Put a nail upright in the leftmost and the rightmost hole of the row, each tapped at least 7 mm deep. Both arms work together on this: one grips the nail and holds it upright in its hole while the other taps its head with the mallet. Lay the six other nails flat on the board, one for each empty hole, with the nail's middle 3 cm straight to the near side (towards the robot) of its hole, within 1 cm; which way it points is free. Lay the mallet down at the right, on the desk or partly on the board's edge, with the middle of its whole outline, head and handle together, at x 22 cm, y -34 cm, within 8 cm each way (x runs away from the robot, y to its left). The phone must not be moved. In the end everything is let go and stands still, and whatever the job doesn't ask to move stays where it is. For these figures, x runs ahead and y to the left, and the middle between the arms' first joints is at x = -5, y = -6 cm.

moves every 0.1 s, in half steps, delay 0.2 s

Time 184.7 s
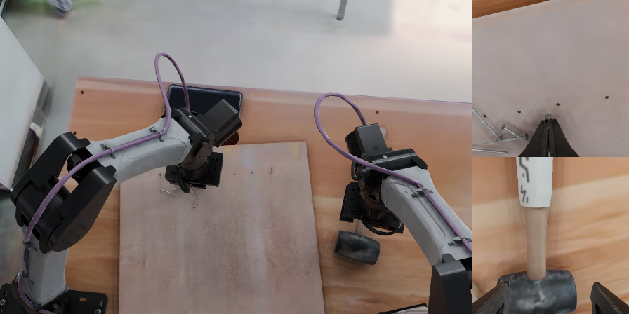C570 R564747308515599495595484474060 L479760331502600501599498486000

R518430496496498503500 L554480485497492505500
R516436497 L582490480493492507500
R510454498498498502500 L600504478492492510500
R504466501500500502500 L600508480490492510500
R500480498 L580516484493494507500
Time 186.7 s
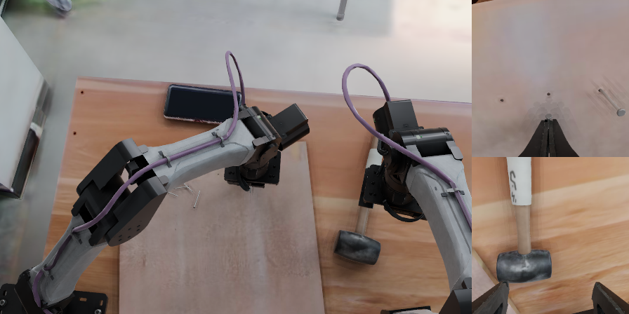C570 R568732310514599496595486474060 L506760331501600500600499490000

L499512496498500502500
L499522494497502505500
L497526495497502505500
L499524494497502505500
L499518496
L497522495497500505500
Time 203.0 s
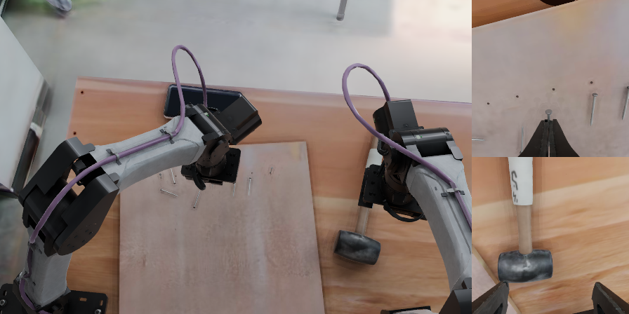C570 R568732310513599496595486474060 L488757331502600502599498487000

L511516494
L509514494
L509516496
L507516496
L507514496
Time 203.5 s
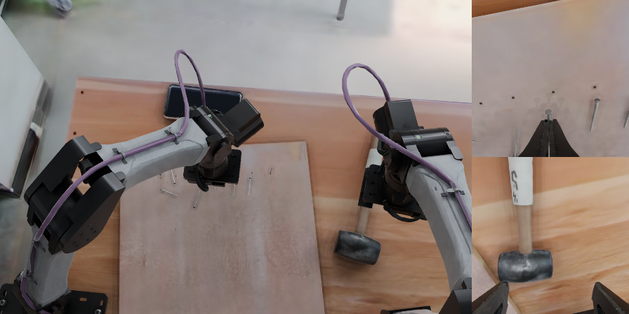C570 R568732310513599496595486474060 L488758331502600502599498489000

L505512497
L506504499
L504500501
hold
hold
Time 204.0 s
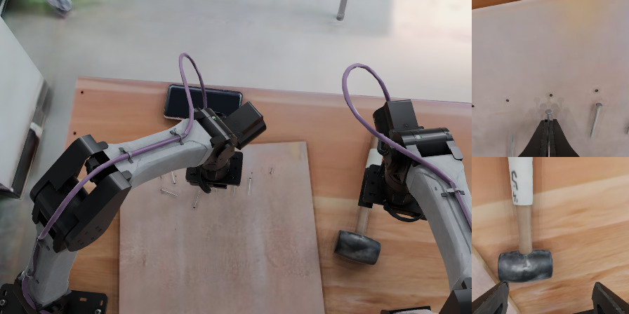C570 R568732310513599496595486474060 L489760331501600501600499491000

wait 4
L500510490496500503500
L498522480495502505500
L496526480493502505500
L493526483495500505500
L489524488495500505500
L488524490495498505500
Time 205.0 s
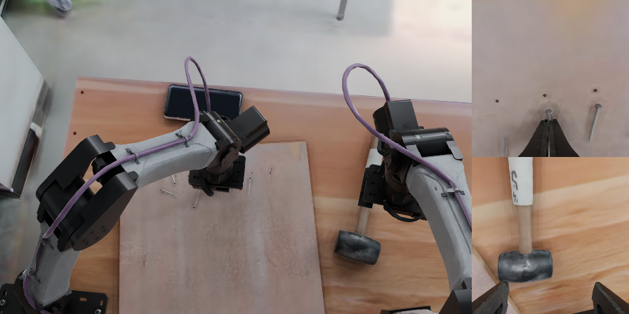C570 R568732310513599496595486474060 L490763329499600499599501490000

L488522490495500505514
L488522490495500505509
L490522490495500505506
L492522489495500503500
L492522491
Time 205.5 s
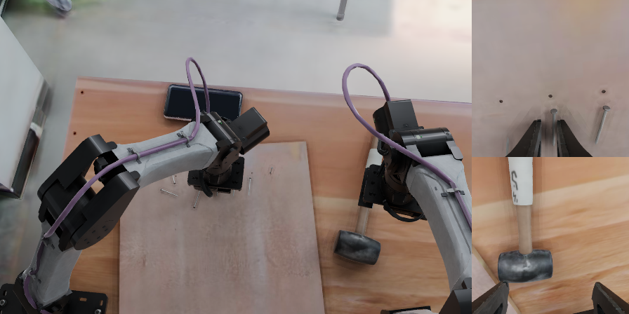C570 R568732310513599496595486474060 L489763329498600499599502490009

L492522491
L492522491
L499498496500500498500
L507474503505500493500
L509458506508500488500
L514442509511502484500
L501442504511510485500
L487448496510516488500
L463464479507526495500
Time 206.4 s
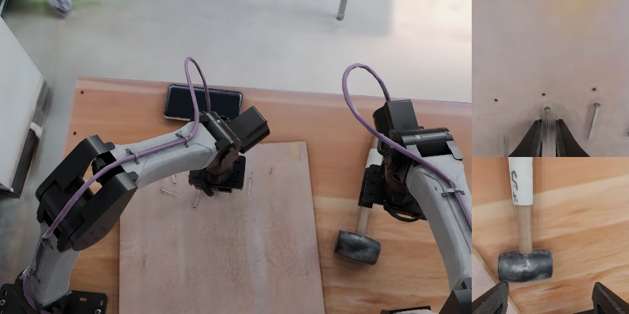C570 R568732310513599496595486474060 L490760329502600501599498489009

L449476467505532497500
L451484467504530497500
L463486477505524497500
L482488491505516495500
L489490498505510495500
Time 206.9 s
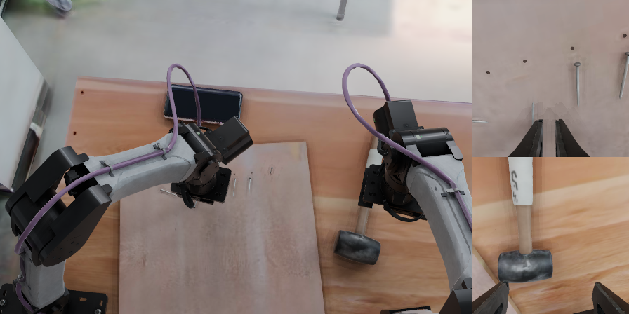C570 R568732310513599496595486474060 L482759322501600500597499476009

L495486503505506495500
L497482505505504495500
L497480505505504495500
L497478505505504495500
L497478505505502495500
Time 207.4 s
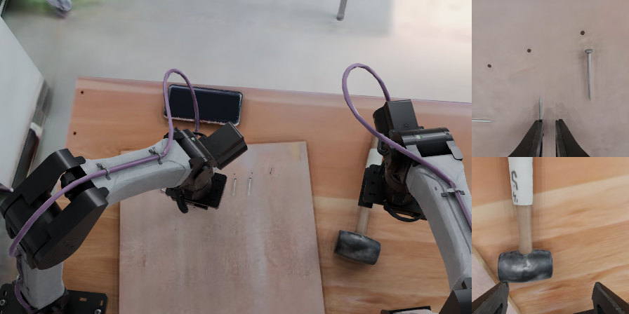C570 R568732310513599496595486474060 L481761321501600500596499473009

L497478505505502495500
L497480505
L497488505
L496498501
hold
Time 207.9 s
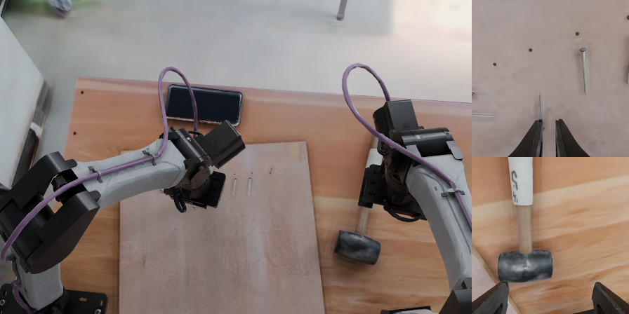C570 R568732310513599496595486474060 L481758322504600502596497472009

hold
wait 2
L496516501497500505500
L491532498494500509500
L489540496492500512500
L486546493491500514500
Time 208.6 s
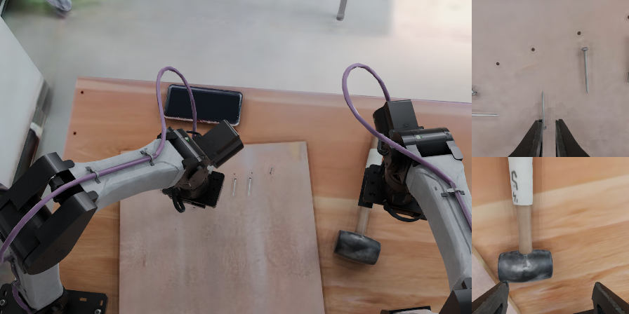C570 R568732310513599496595486474060 L480758322503600502596497472009

L489540494492500512500
L491534496494500509500
L491530496494500509500
L489532496494500509500
L489534494492500512500
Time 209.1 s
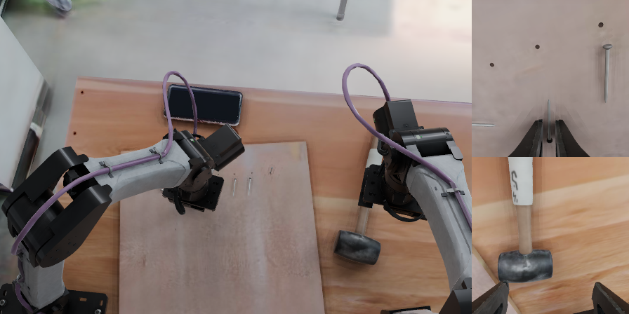C570 R568732310513599496595486474060 L478763320499600498596500472009

L486538493492500512500
L486538493492500512491
L486538493494500509491
L482538493495500513500
L482538493493500514500
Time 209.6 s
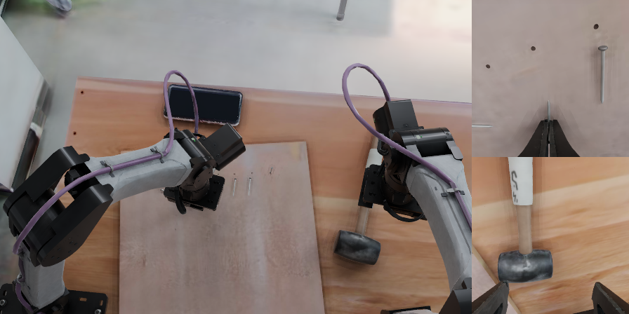C570 R568732310513599496595486474060 L479763321499600498596500472000

L482538493495500513500
L492508502501500504500
L504478509507500496500
L506464511511498492500
L509450515512494489500
L508462519507484495500
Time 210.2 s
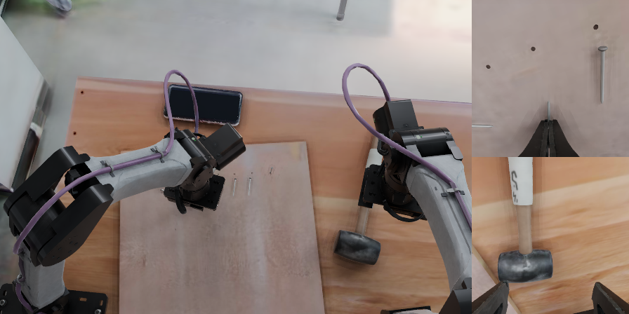C570 R568732310513599496595486474060 L479762321500600499596499472000

L503484524500472502500
L504508530495466507500
L507526533494464509500
L500536520494474509500
L493534507494486509500
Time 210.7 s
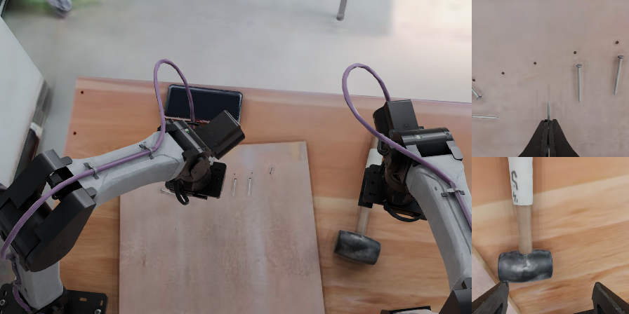C570 R568732310513599496595486474060 L482757326505600503598495483000

L494520501497492507500
L496516501497494507500
L496516501497494507500
L496514501499494506500
L496514501499494506500
L496514501499496506500
L498512500499496504500
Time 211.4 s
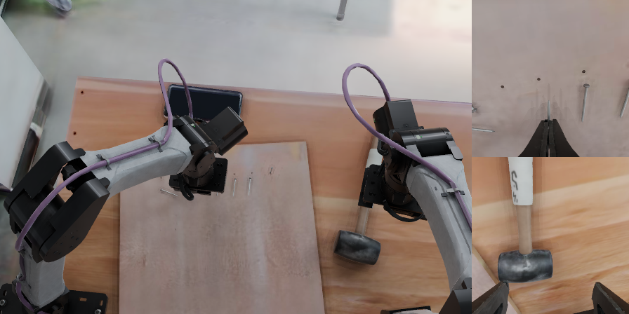C570 R568732310513599496595486474060 L482760327502600501599498488000

L500506502
hold
L503496504
hold
hold
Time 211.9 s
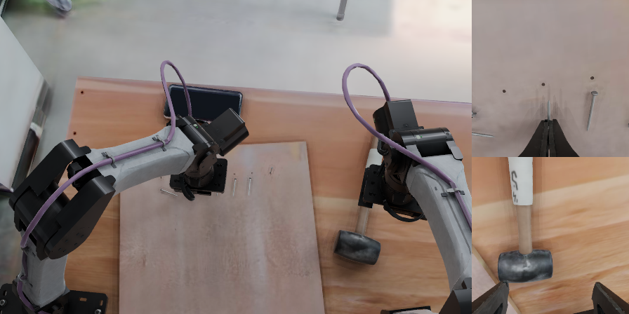C570 R568732310513599496595486474060 L482761327501600501599499490000

hold
L495512493496500503500
L491522487493500505500
L489526486493500507500
L487526486493500507500
L487522488493500507500
L485526489493500507500
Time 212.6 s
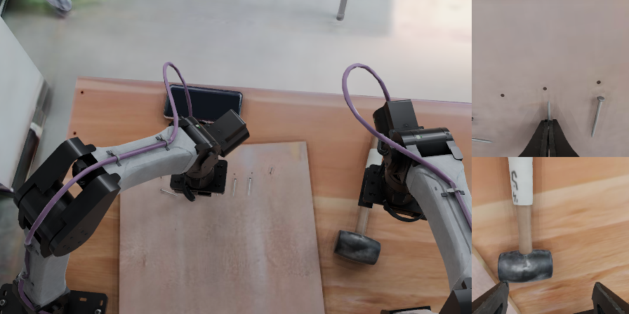C570 R568732310513599496595486474060 L481763327499600499599501490000

L487526486493500507514
L487526486493500507509
L487526488493500505506
L496526489492500502500
L493526487492500502500
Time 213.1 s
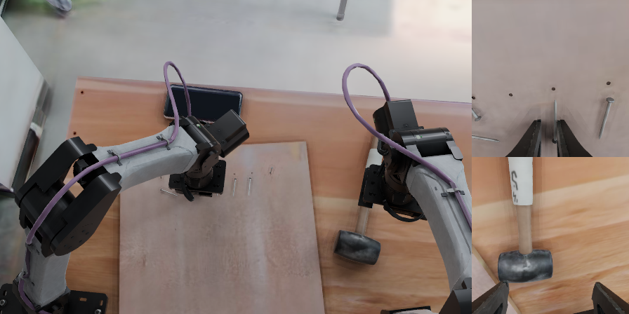C570 R568732310513599496595486474060 L480763327497600499599503490009

L495526487492500502500
L495526487492500502500
L502502491497500496500
L510480498504500491500
L513464502507498486500
L516450507511494482500
L509454506509476482500
L500466502505460485500
L485484495498432490500
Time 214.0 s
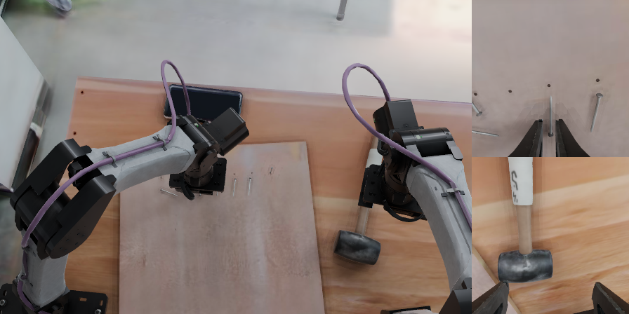C570 R568732310513599496595486474060 L481758328501600504600499496009

L472492491494410491500
L464490491496394491500
L460486492496384489500
L462484491498382488500
L462486493498382488500
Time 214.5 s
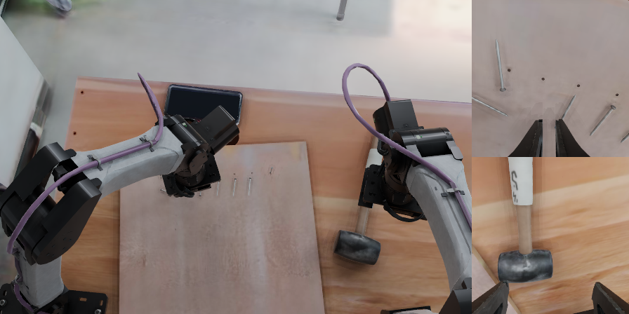C570 R568732310513599496595486474060 L475758327500600502587499549009

L464490493498392490500
L466492495498400490500
L475498495500424492500
L481504496500444492500
L489506494501470494500
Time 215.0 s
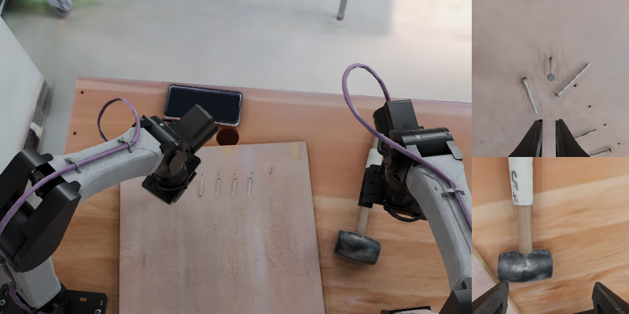C570 R568732310513599496595486474060 L468758327500600502547498588009

L493506493501486494500
L497500495501494494500
L497498495
L499494496
L497494495
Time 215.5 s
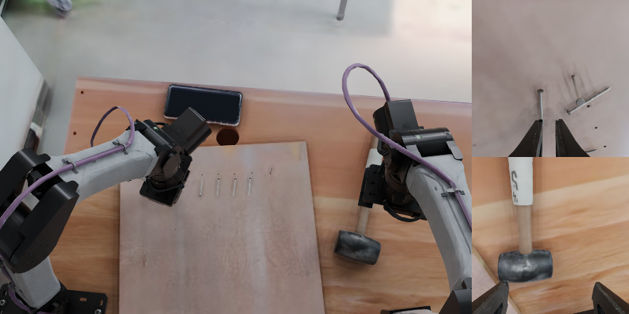C570 R568732310513599496595486474060 L467760326500600503536497593009

L497494495
L497494495
L499494494
L501494496
L502498498
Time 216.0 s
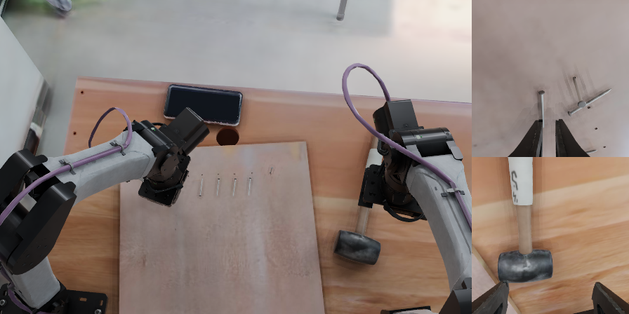C570 R568732310513599496595486474060 L466759326502600503536497593009

hold
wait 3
L496514499497500505500
L494526499493500507500
L491534496490500510500
L491538494488500511500
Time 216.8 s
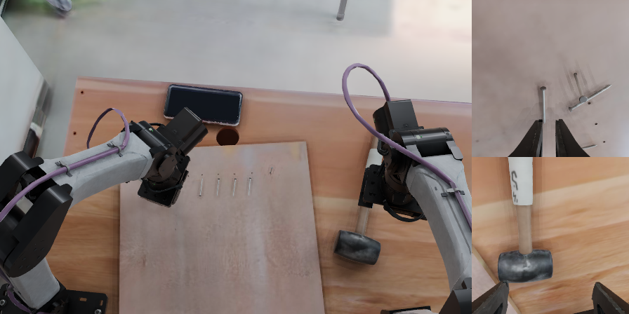C570 R568732310513599496595486474060 L466759326502600503535497593009

L493534493490500510500
L495528495491500508500
L495526495493500507500
L493530493492500510500
L492534491492500510500
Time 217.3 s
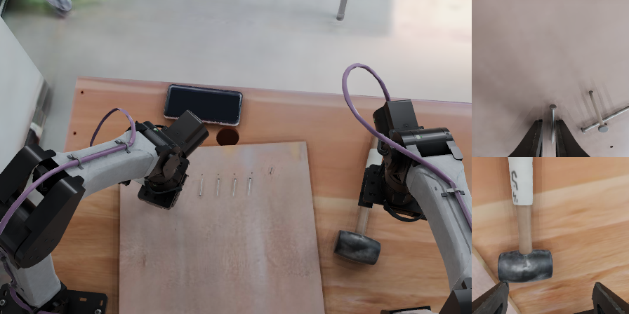C570 R568732310513599496595486474060 L465763324499600498535502594009

L490536492490500510500
L490536490492500510491
L490536490492500510491
L489536484490500510500
L489536484490500510500
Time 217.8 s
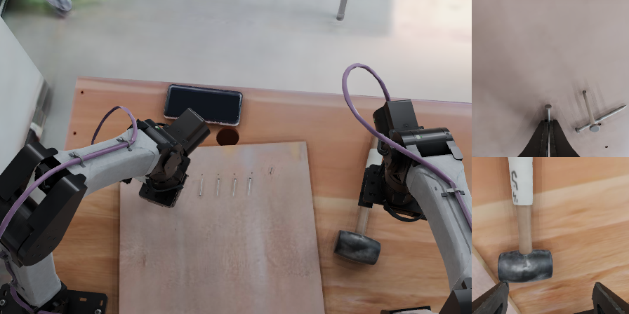C570 R568732310513599496595486474060 L465763325498600499535502594000

L489536484490500510500
L499506494498502502500
L507478505507502495500
L512462510510506490500
L517448513516510487500
L518460509511534492500
L515482501506556501500
L516498497502594508500
L520500498500622512500
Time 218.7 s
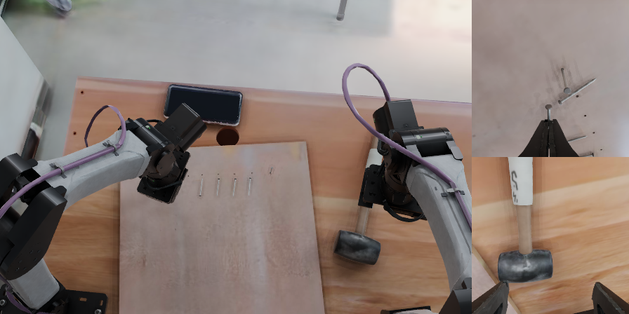C570 R568732310513599496595486474060 L467756327505600505547493588000

L526502499499642515500
L528506498499652515500
L528510496499644515500
L529510500498636513500
L525518503498604509500
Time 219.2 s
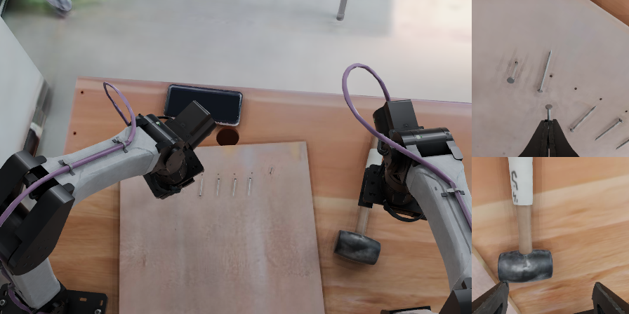C570 R568732310513599496595486474060 L471756328504600504593495537000

L521528504499578506500
L512530498497546507500
L509528496497526505500
L510522498498514502500
L509516502500510502500
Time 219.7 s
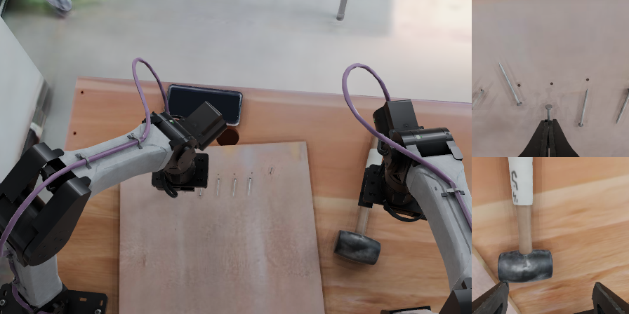C570 R568732310513599496595486474060 L473759328501600501600499495000

L508514500500508502500
L508514498498508502500
L506514499498508502500
L506514499498508502500
L506510501
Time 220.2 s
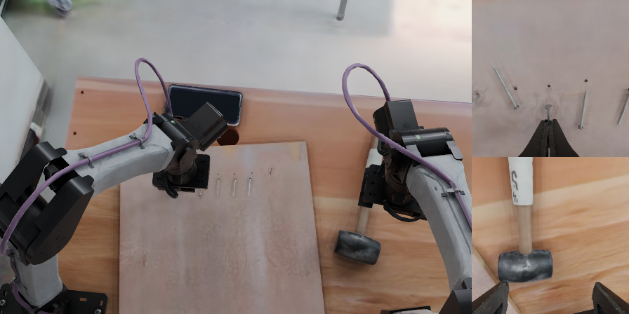C570 R568732310513599496595486474060 L474759328501600501600499493000

L507504503
L507498505
L505496505
L503496505
hold
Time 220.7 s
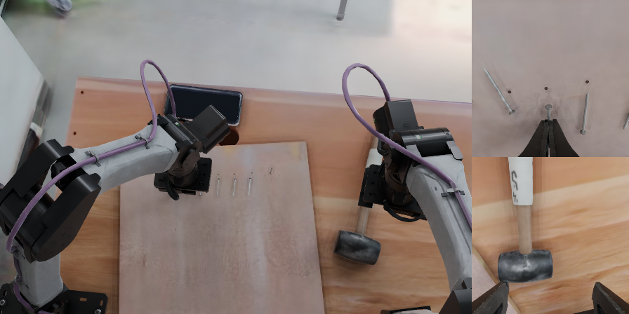C570 R568732310513599496595486474060 L474761328501600500600499490000

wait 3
L494512491498498502500
L489522484495500505500
L486528482493500507500
L484532479492500510500
L482530479492500510500
L482528481492498510500
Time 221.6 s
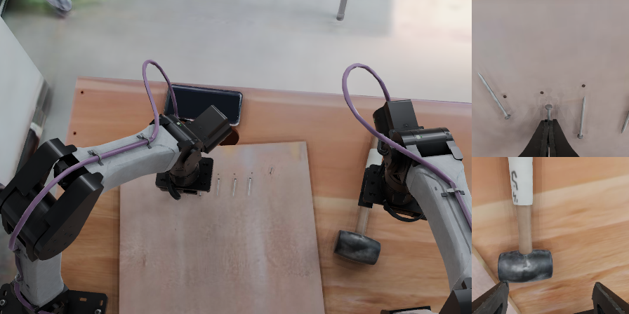C570 R568732310513599496595486474060 L474763327499600499599500490000

L482526481491498508514
L484526481493498507509
L484526481493498507506
L490526480493500505500
L490526482493500505500
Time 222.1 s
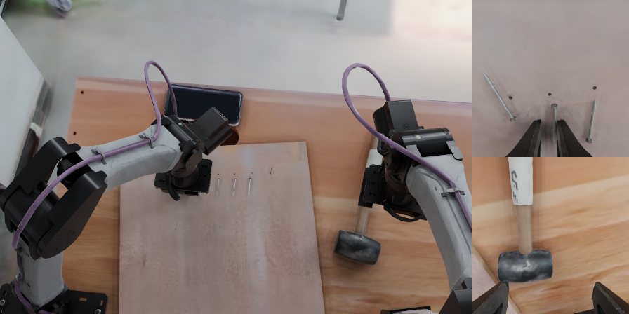C570 R568732310513599496595486474060 L474763327498600499599502490009

L490526480493500504500
L490526482493498504500
L495500487498498498500
L500476492503498493500
L503448495506496491500
L504420499508492488500
L498422502506472489500
L493438505502452491500
L482464510497422495500
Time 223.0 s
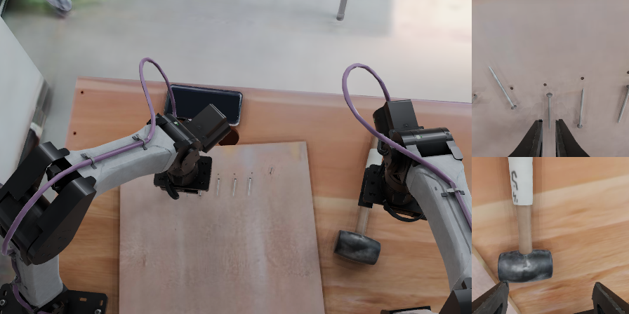C570 R568732310513599496595486474060 L475755329503600504600497494009

L472480512493400495500
L467492521495390495500
L468502525497390495500
L475518519497412495500
L478536515497434496500
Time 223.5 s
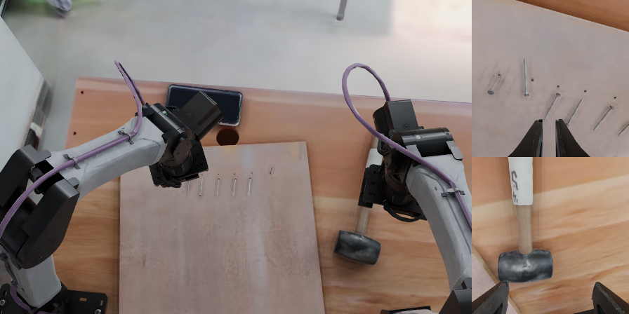C570 R568732310513599496595486474060 L472753332503600504591496542009

L482544502496460501500
L479544488493480504500
L485528487495488503500
L488516490496492503500
L489510494498492500500
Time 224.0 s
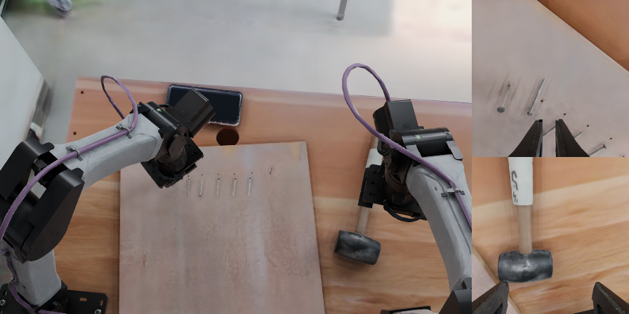C570 R568732310513599496595486474060 L469758333502600504578496562009

L488510492496494503500
L488510490496494503500
L488510490496494503500
L488510492496494503500
L491506496
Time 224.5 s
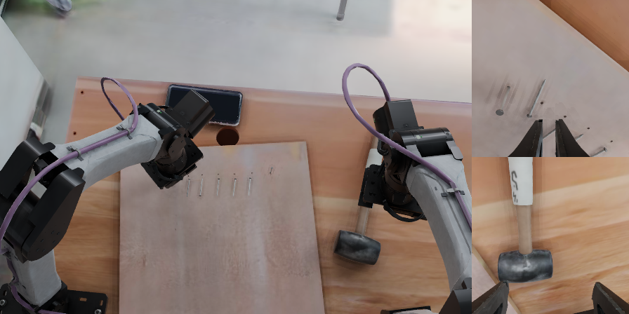C570 R568732310513599496595486474060 L469758333502600504578496563009

L496502499
hold
hold
hold
hold
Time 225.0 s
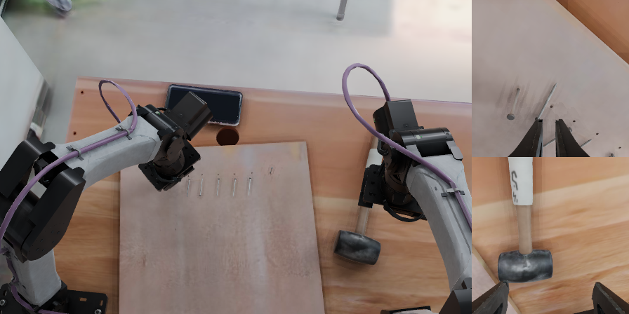C570 R568732310513599496595486474060 L468759333502600503576497565009

L498512498496500503509
L493524495493500505509
L491530494491500506505
L493528495491500506500
L495520495493500505500
L495522495493500505500
L495526493493500505500
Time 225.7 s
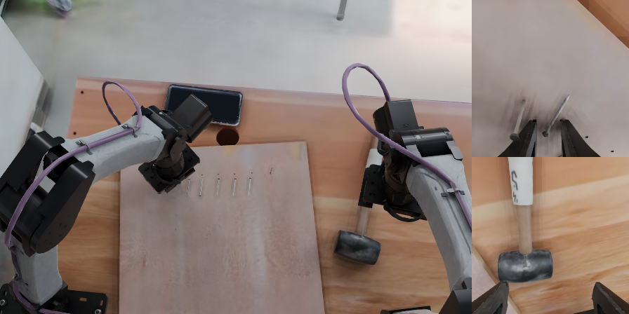C570 R568732310513599496595486474060 L467763332499600499576502565017

L492532491491500506500
L492536489491500508500
L489538488491500508500
L489538488491500508483
L489538488491500506483
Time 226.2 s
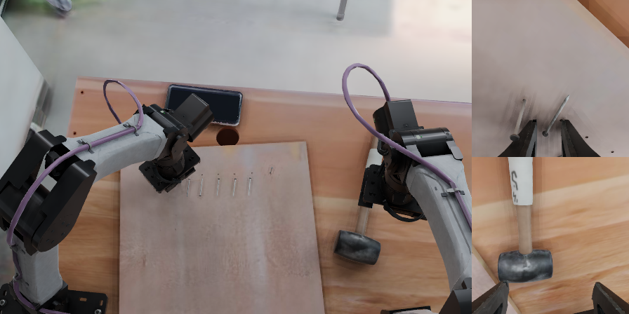C570 R568732310513599496595486474060 L467763332498600498576503565017

L482538481490500510495
L479538478488500511500
L480538480488500511500
L479538478488500511500
L487506486497502505498
L493476495504502497498
L495448497507504496498
L500420500509508494498
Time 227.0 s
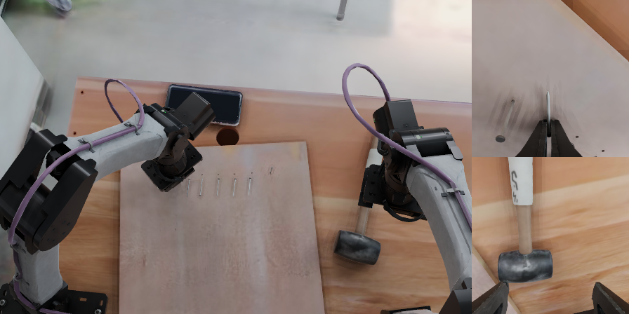C570 R568732310513599496595486474060 L468763333500600499576501565003

L506418501511528494498
L508428498509548496498
L507454486506580501498
L506470478505602505498
L509486474507612503498
